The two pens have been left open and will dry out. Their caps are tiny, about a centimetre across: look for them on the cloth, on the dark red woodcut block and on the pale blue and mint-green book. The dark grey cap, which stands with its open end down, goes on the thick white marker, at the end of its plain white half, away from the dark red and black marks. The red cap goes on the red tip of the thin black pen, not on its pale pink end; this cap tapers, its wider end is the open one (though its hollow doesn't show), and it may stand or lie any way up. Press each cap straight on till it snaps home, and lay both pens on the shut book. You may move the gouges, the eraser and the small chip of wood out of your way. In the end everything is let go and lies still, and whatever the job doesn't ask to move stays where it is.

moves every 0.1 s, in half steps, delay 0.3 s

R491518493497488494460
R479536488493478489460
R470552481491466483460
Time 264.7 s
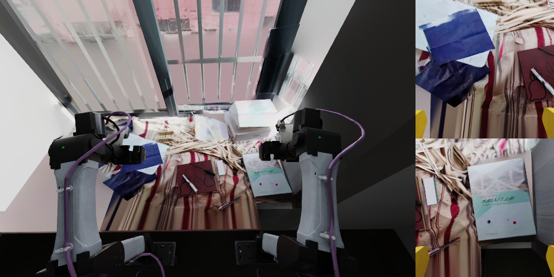C552 R562633334498589546600503499093 L423629331498586550600502500093

R466548479494456477481
R470536477496454474490
R476532480499452472500
R478534482497450470500
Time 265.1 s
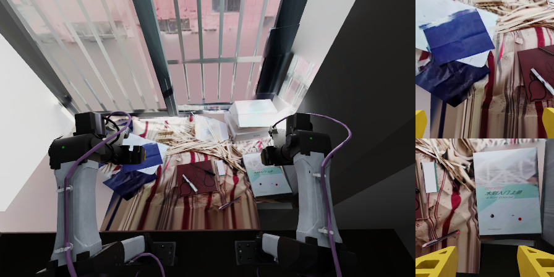C552 R558641332495592539600501510040 L423629331498586550600502500093

R480536482497450470500
R482534482495450469500
R484534482495450471500
R484532482495450471500
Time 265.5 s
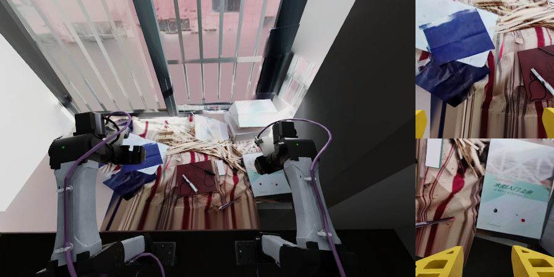C552 R552650329497595532593491537035 L423629331498586550600502500093

R484532482495450471500
R484532482495450471500
R486532483495452471500
R486532481495452471500
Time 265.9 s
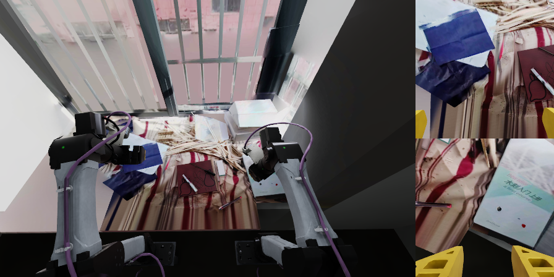C552 R547657326500597526579484560035 L423629331498586550600502500093

R488532483495450471500
R488532483493450471500
R490532483493450471500
R488534483491452471500
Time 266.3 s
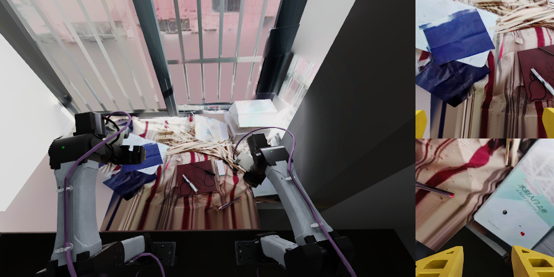C552 R543664324505598521559480578035 L423629331498586550600502500093

R488538483489452471500
R488542483489452471500
R488546483487452471500
R488548483487452469500
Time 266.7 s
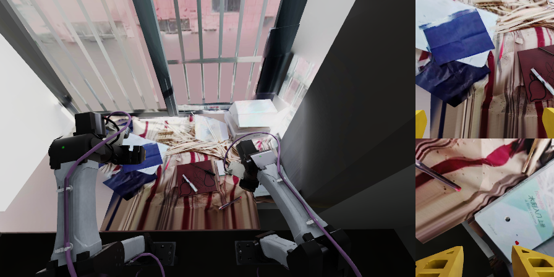C552 R539669321511597519536478591035 L423629331498586550600502500093

R487546485487450469500
R487546485487450469500
R490548483487452469500
R488550483487452469500
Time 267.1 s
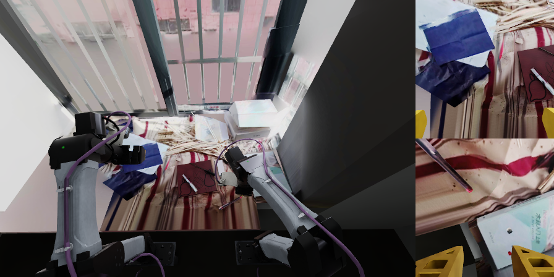C552 R535675319517597517513481597035 L423629331498586550600502500093

R488552481487452469500
R488554483487452469500
R489554485487454471500
R497540490490466475500
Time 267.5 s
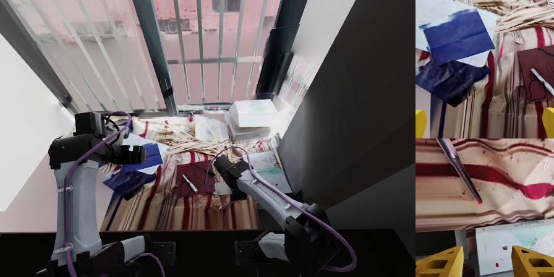C552 R530684316525595517483487598035 L423629331498586550600502500093

R503534492494472479500
R505528492496476482500
R507528491494478481500
R509524491494482481500
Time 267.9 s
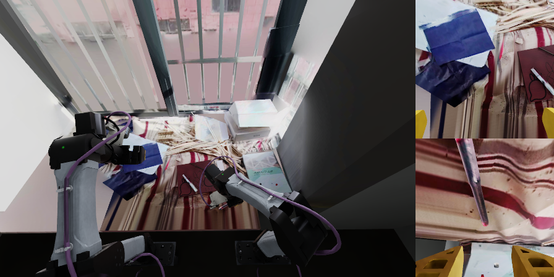C552 R527692315530594517465494593035 L423629331498586550600502500093

R513520491495486486500
R515518491495490488500
R515520491495494488500
R515516491497494488500
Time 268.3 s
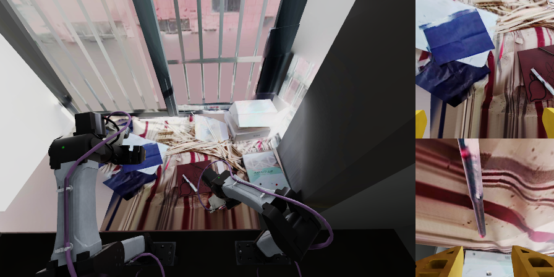C552 R526696315532593519457496590035 L423629331498586550600502500093

R517518490497496488500
R517516490497496488500
R517512490495496488500
R517506490495496488500
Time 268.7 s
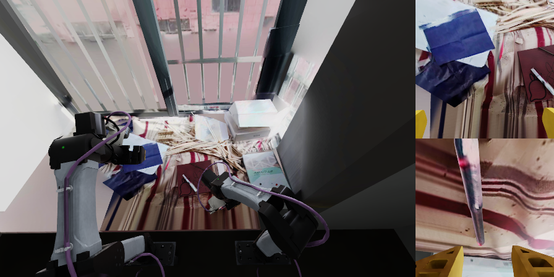C552 R525698315532593519456496590035 L423629331498586550600502500093

R517504490495496488500
R517502488495496488500
R517502488495496488500
R517502488495496488500
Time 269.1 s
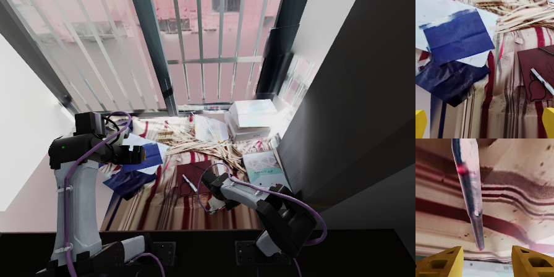C552 R525700315532593519456496590035 L423629331498586550600502500093

R519502488495496488500
R519502488495496488500
R517502488495498489500
R517500488495498489500
R515502487495498489500
R515502489495498489500
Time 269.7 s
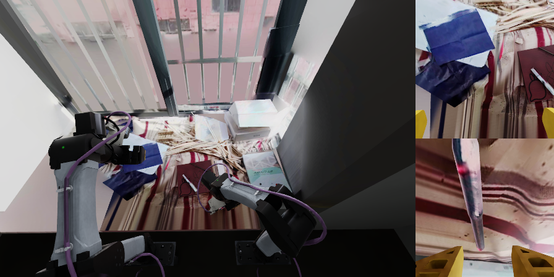C552 R525700315532593520456496590035 L423629331498586550600502500093

R515502487495498489500
R517500490495498491500
R515498489497498492500
R515500489497498492500
R515500489495498491500
R515498489495498491500
R515498489497498492500
R515498489497498492500
R515498489497498492500
R515498489497498492500
R515498489497498492500
R513498491497498494500
R511498491497498494500
R509498493496498496500
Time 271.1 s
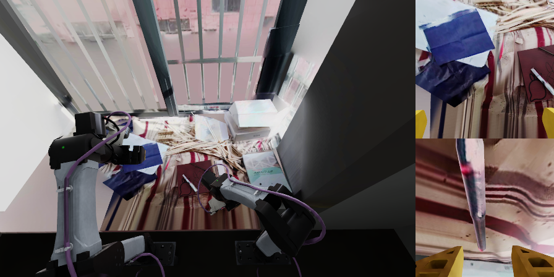C552 R526700315534592520455497589035 L423629331498586550600502500093

R509498493
R507498493
R507508495
R507514495
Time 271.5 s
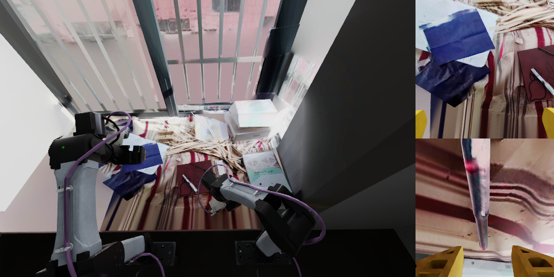C552 R527700314535592520455498589035 L423629331498586550600502500093

R504520496
R502518500
R498518504
R497518506
R497518506
R497518506
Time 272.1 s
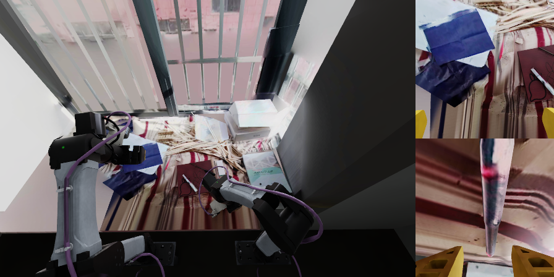C552 R528703313536591518455500589035 L423629331498586550600502500093

R495518506
R497514506
R498510504
R498506504
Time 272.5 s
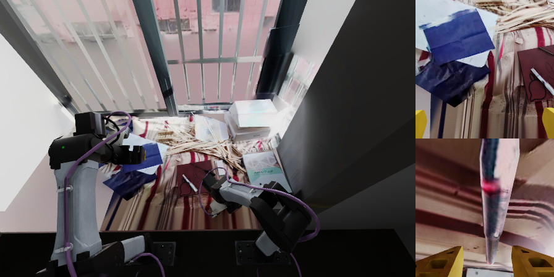C552 R528705313536591518454500589035 L423629331498586550600502500093

R498504504
R498504504
R498504504
R498504504
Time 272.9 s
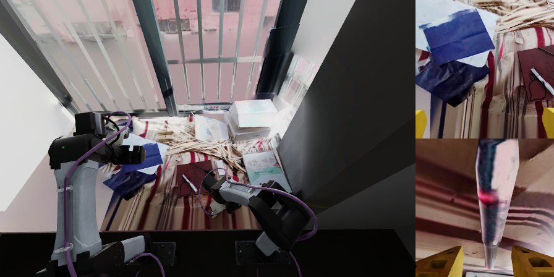C552 R528706313536591518454500589035 L423629331498586550600502500093

R498504504
R498504504
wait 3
R500502502500500500494
R498502502500500500494
R498502502500502500488
R498500500500502502488
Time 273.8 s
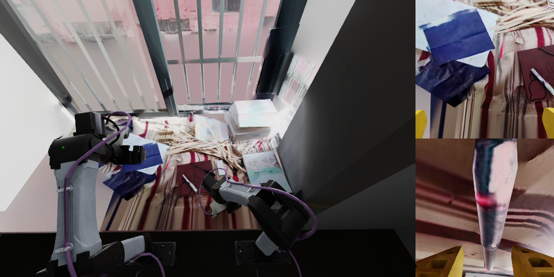C552 R528706313536591519454500589033 L423629331498586550600502500093

R498502500500502502488
R496502500498502502489
R496502500498502502491
R496500498498502504493
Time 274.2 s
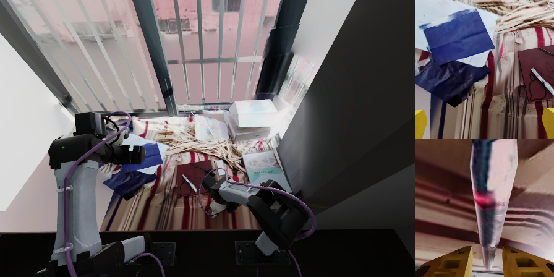C552 R528706314537591519454500589016 L423629331498586550600502500093

R496478498500502504494
R496458498500504504495
R502442500511516511495
R508428505523526516504
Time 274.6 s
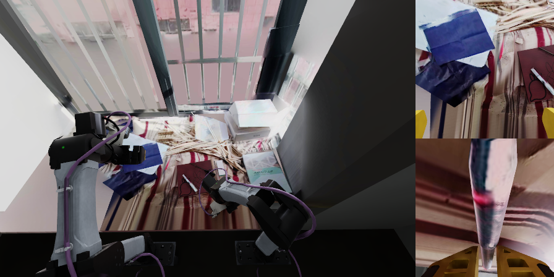C552 R528706314537591519454500589010 L423629331498586550600502500093

R513426509532536523500
R523434508534542521500
R526456502523534514500
R524474496511524507500
